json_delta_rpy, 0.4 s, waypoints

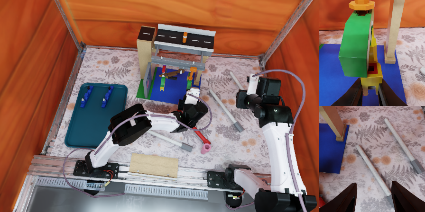R 308 -307 253, 70 1 -72, 0 -100 -1, 41. L 384 -103 115, 96 -3 -26, -4 -100 -1, 19. Camera -135 19 940, 47 2 -88, 8 -100 2

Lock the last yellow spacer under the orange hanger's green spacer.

{"right": {"position": {"x": 0.3, "y": 0.2, "z": 0.2}, "grip": 0.46}, "left": {"position": {"x": 2.0, "y": -6.9, "z": 4.2}, "rotation": {"roll": -0.5, "pitch": 1.6, "yaw": 2.9}, "grip": 0.00}}
